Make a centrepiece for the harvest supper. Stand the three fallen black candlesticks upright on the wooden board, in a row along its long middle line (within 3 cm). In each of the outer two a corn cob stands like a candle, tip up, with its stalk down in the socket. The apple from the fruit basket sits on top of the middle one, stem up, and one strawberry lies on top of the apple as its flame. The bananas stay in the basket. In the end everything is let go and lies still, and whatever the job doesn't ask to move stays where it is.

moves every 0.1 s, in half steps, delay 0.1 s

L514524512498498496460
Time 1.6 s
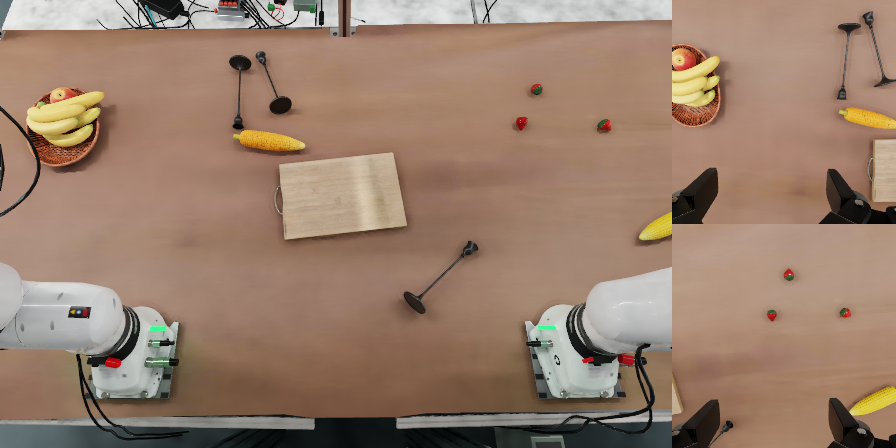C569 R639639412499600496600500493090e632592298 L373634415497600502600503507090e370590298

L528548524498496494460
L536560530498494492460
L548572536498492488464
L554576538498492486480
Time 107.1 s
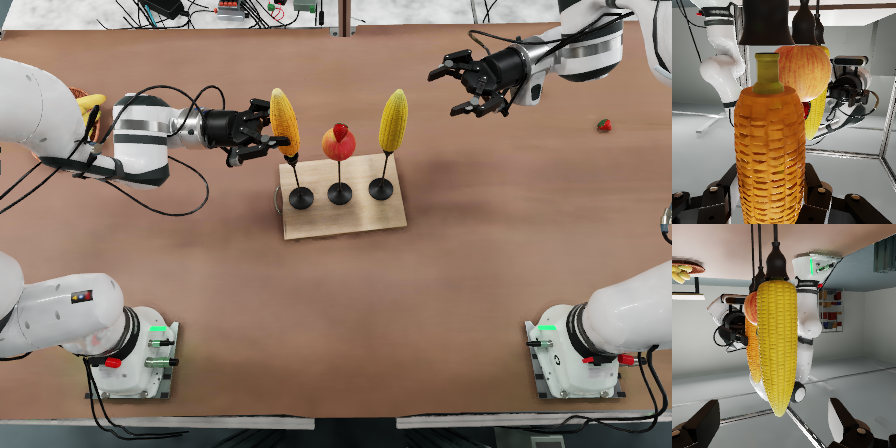C569 R543665381408501461539500408089e627597312 L472669366597479484516500599053e372593307

L502520498
L502516500
L502512500
L504506500
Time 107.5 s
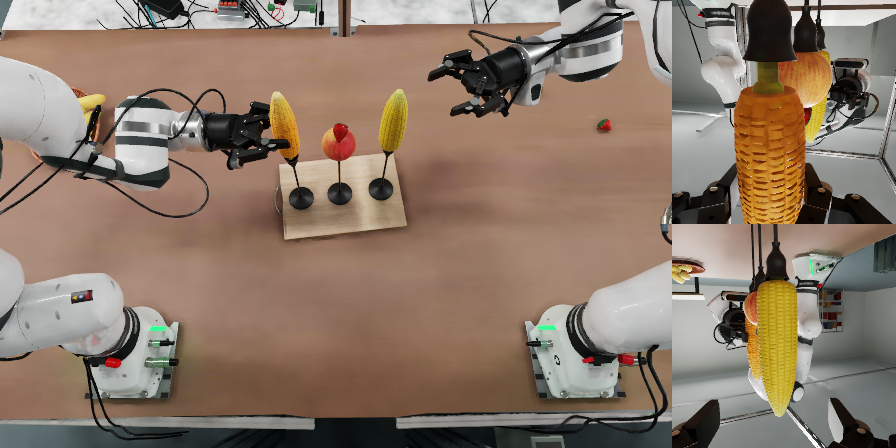C569 R543665381408501461539500408089e627597312 L471671366596479484516501599053e371594309

L504504500
L504502500
L504502500
L504502500
L504502500
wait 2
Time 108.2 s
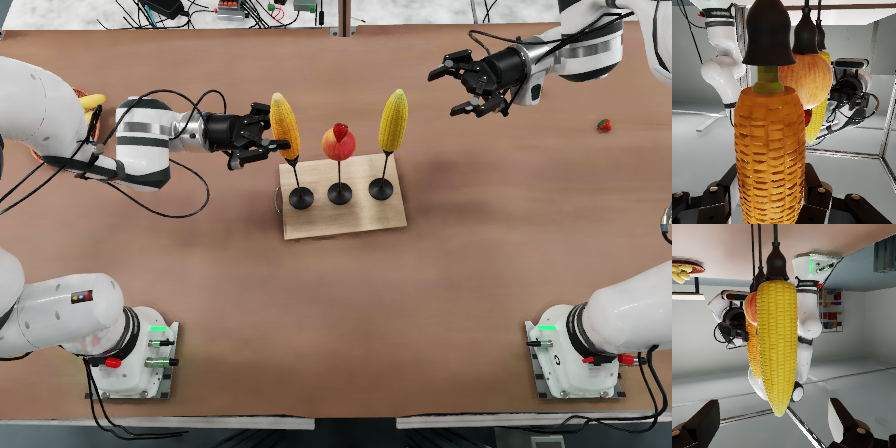C569 R543665381408501461539500408089e627597312 L472671366596479484516500599053e371594309

hold
L500504502
hold
hold
hold
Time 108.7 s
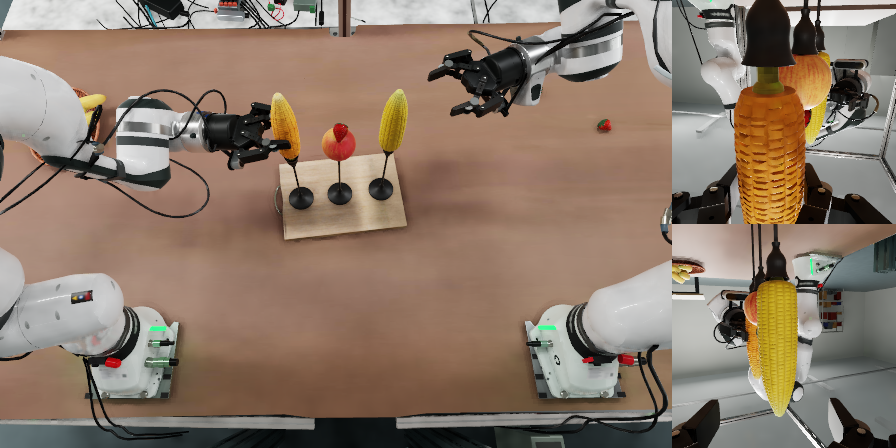C569 R543665381408501461539500408089e627597312 L472671366596479484516500599053e371594309

hold
L500506500
L500514500
L500518500
L500520500
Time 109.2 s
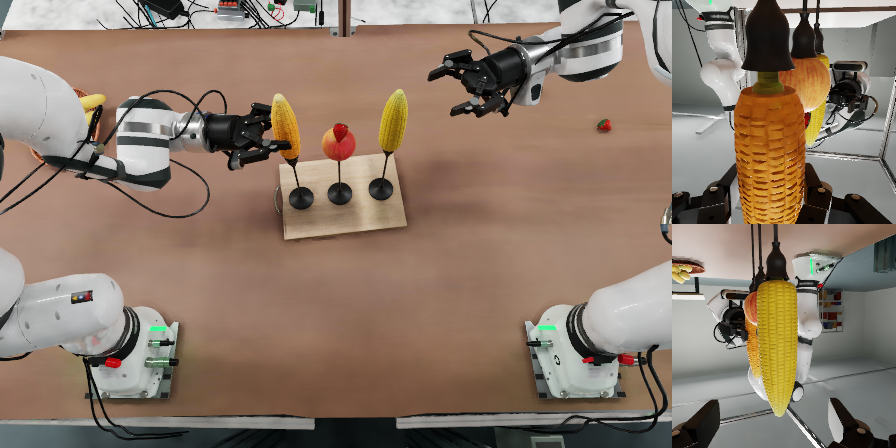C569 R543665381408501461539500408089e627597312 L472672366597480484516500599053e371595309

L500514502
L500508502
L500504502
L500504500
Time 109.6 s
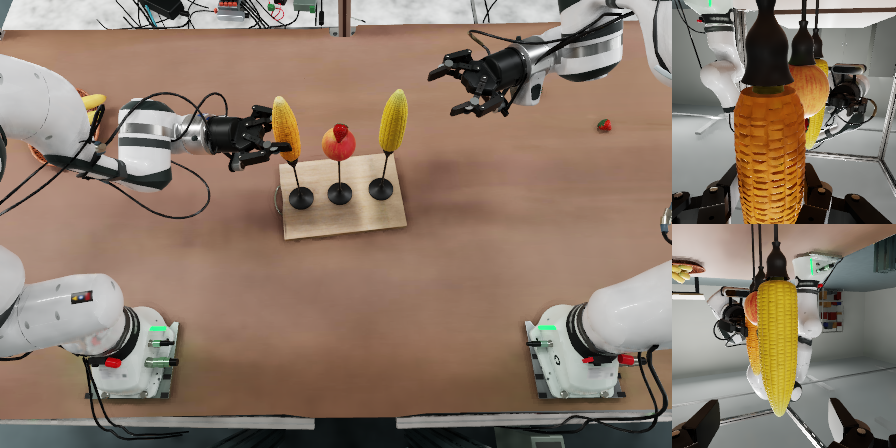C569 R543665381408501461539500408089e627597312 L472674367597480485516500599053e371595311

L500504498500500498537
L500504498500500498537
L500504498500500498537
L500502500500500498527
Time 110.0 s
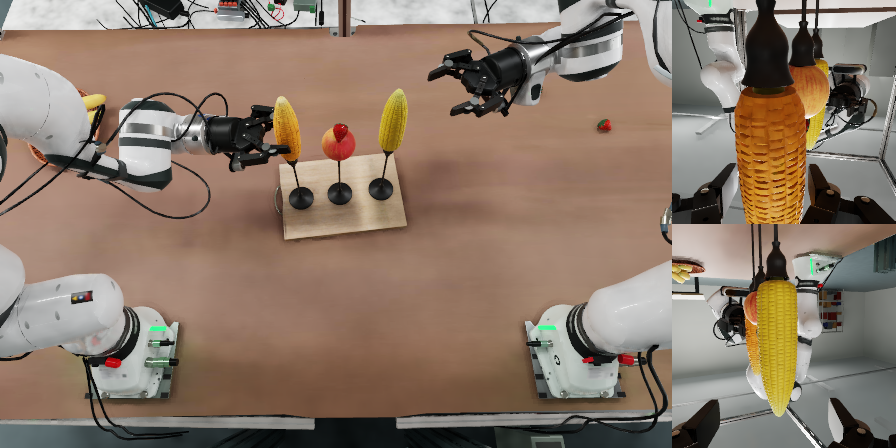C569 R543665381408501461539500408089e627597312 L472674366597479484516500599069e371595311

L500500500500500498514
L498496502
L498494502
L498494500
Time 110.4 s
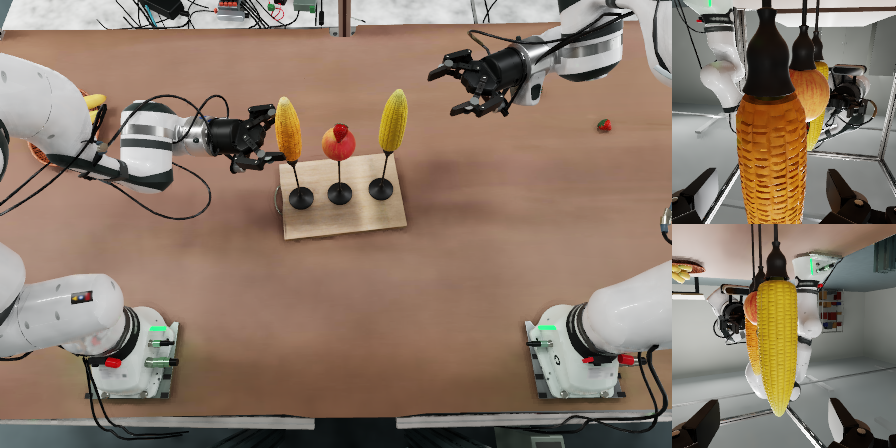C569 R543665381408501461539500408089e627597312 L472675366597479485516500599090e371596313

L500494500
L500496498
L498496498
L498496498
L470490502
L442484508
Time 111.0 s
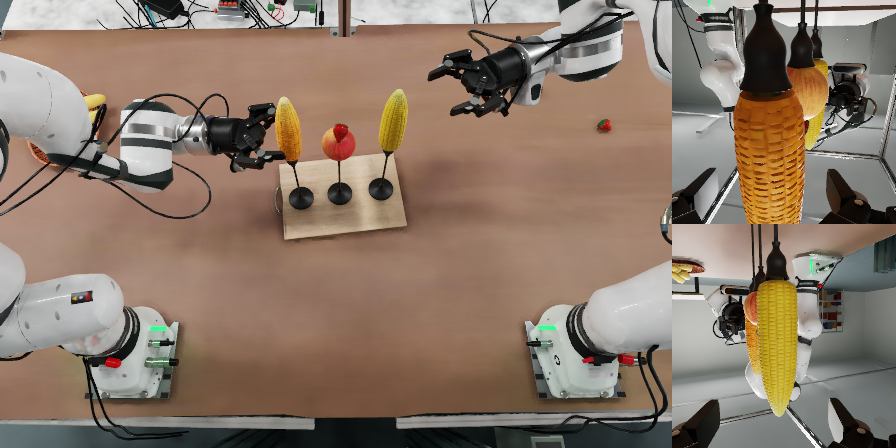C569 R543665381408501461539500408089e627597312 L472675367596478484516500599090e371596313

L442486508
L430474512
L428464510
L426458506
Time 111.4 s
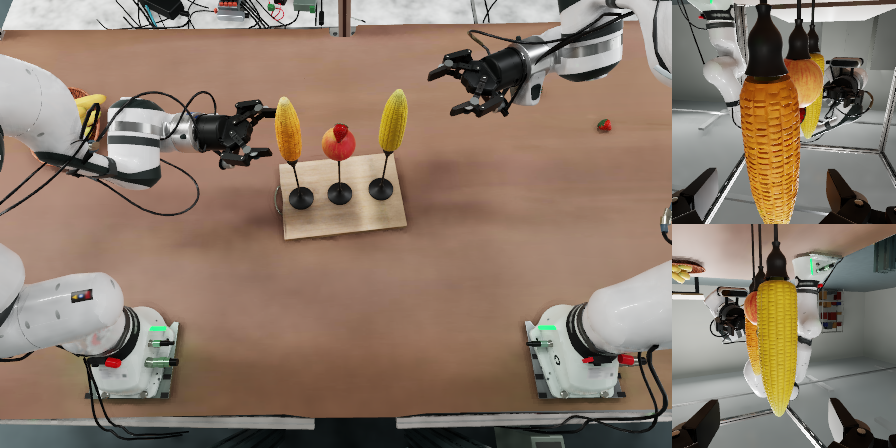C569 R543665381408501461539500408089e627597312 L464673368596477484516499599090e369596312

L440464502498498506500
L430450502496498506500
L418436503496498506500
L434448498496498506500
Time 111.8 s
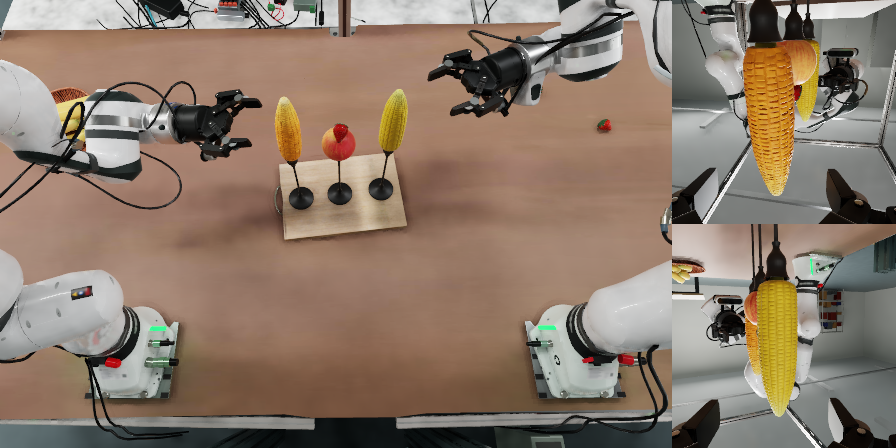C569 R543665381408501461539500408089e627597312 L454668371596476483517498599090e367594309

L456466494496498506500
L482484490496498506500
L496494486496498504500
L498498488496498504500
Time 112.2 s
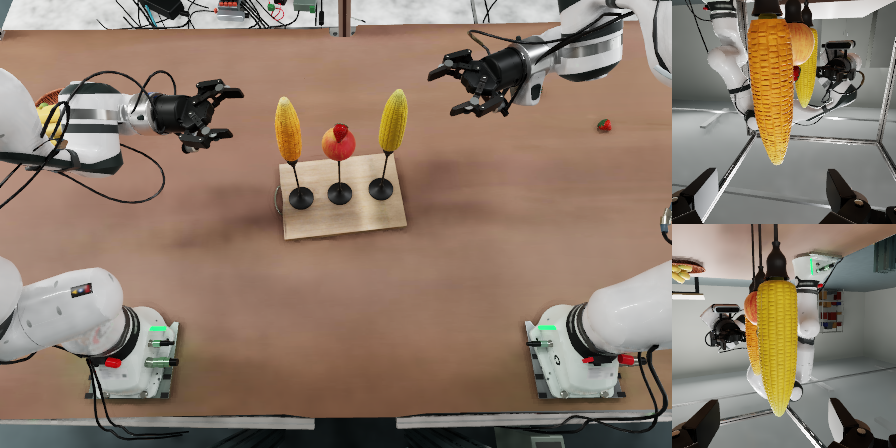C569 R543665381408501461539500408089e627597312 L447662372596477484516498599090e367592304

L498498490496498504500
L498496492
L498496496
L498496500
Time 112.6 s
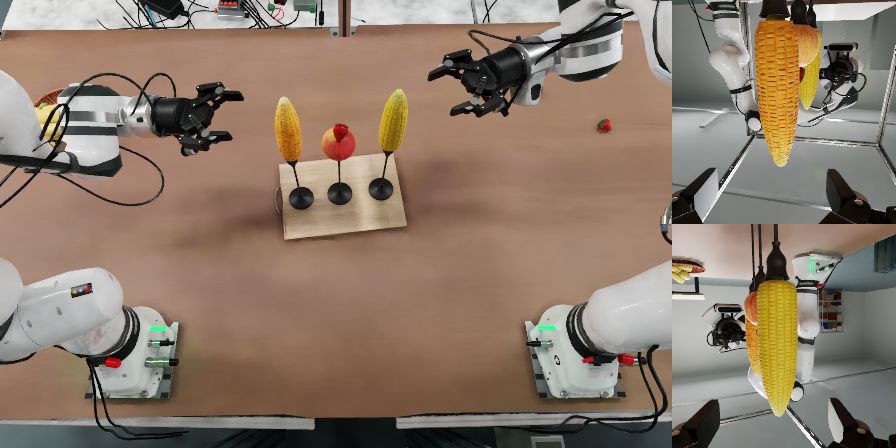C569 R543665381408501461539500408089e627597312 L447662370596478484517499599090e367592302

hold
L502500504
L504502506
L504502508
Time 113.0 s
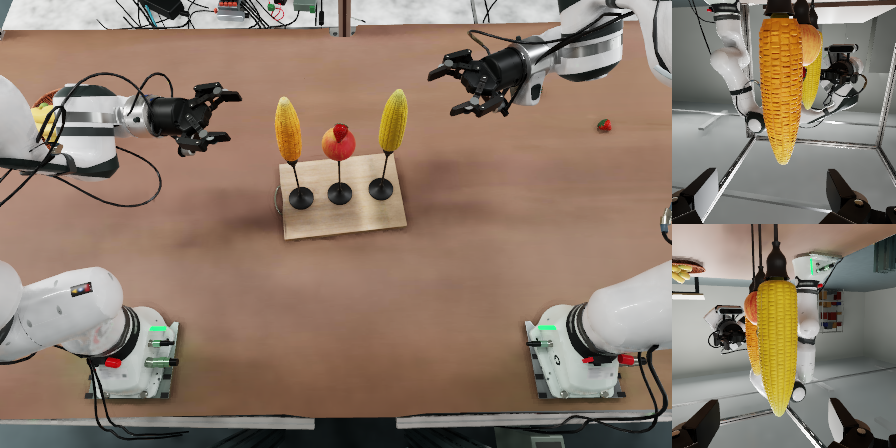C569 R543665381408501461539500408089e627597312 L447662369596479484516500599090e368591300

L504502508
L502502508
L502502508
L502500508
L502500508
L502500506
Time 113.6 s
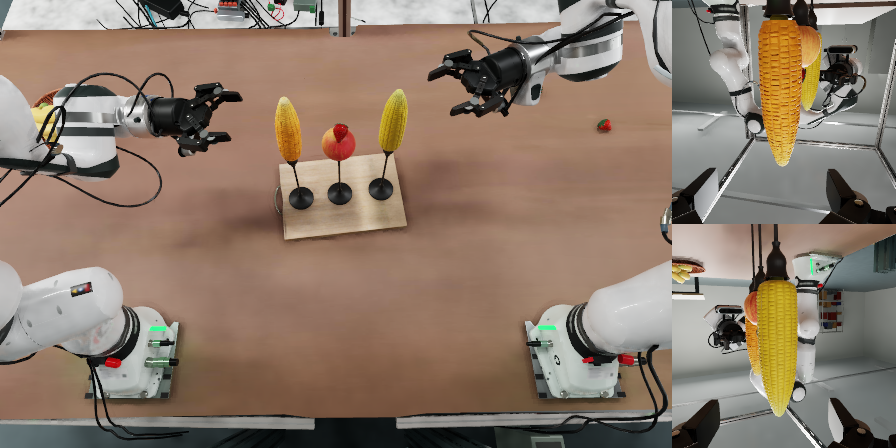C569 R543665381408501461539500408089e627597312 L447662370597479484516500599090e368591300

L502500504
hold
hold
hold
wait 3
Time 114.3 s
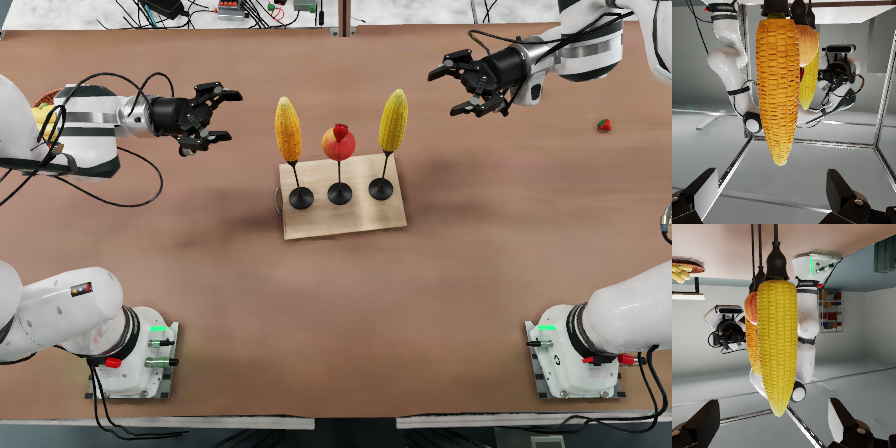C569 R543665381408501461539500408089e627597312 L447662370597479485515500599090e368591300

hold
hold
hold
hold
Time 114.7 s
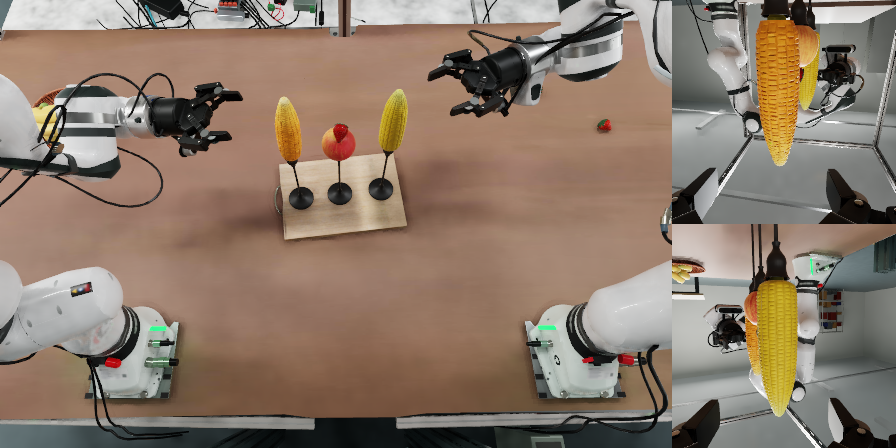C569 R543665381408501461539500408089e627597312 L447662370597479485515500599090e368591301

hold
hold
hold
hold
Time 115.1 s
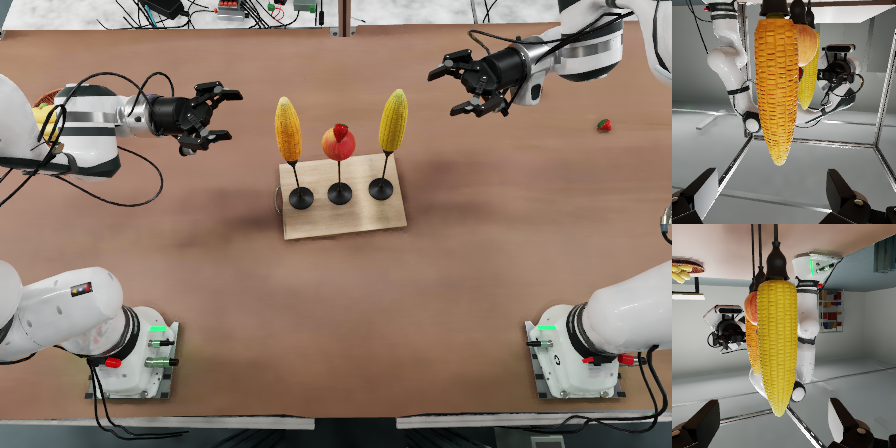C569 R543665381408501461539500408089e627597312 L447662371597479485515500599090e368591301

done
